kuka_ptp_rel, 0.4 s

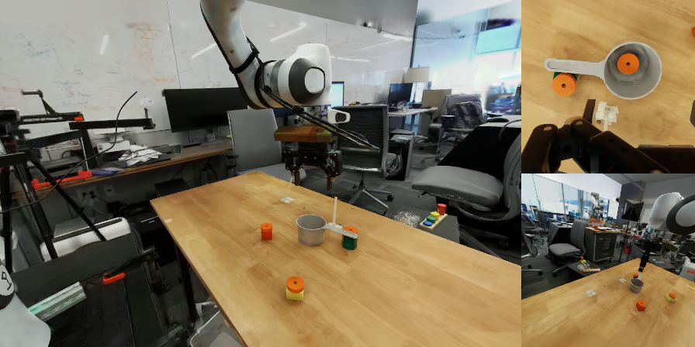R joints -7 31 13 -108 -12 139 -11, 634 55 165, 1 -1 -100, -40 92 -1, 88. Camera 205 -357 403, 51 80 -31, 83 -55 -6

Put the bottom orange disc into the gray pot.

PTP_REL {A1 0.01, A2 -0.06, A3 -0.05, A4 -0.11, A5 -0.08, A6 0.18, A7 0.11}
GRIP(88.4)
